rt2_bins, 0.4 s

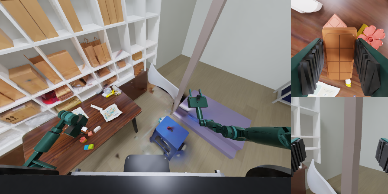R 677 -452 244, 94 0 33, 0 -100 1, 80. L 346 528 96, 2 9 -100, -97 26 0, 32. Base. Camera 61 1 891, 64 1 -77, 1 -100 -1

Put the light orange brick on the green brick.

0 128 128 128 128 128 128 0 114 123 123 131 128 146 171 128 128 128
